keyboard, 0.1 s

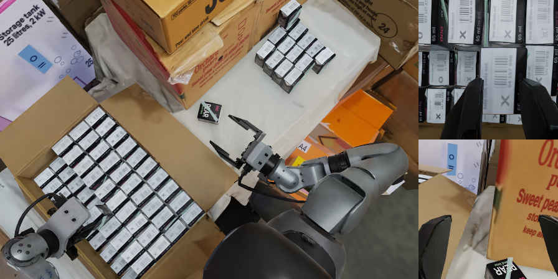R 31 696 153, -80 -5 60, 60 -14 79, 63. L -254 710 -35, 35 88 32, 71 -3 -71, 23. Camera 854, 0 98 19, 100 0 0

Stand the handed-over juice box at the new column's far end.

L> d2 f6 x5
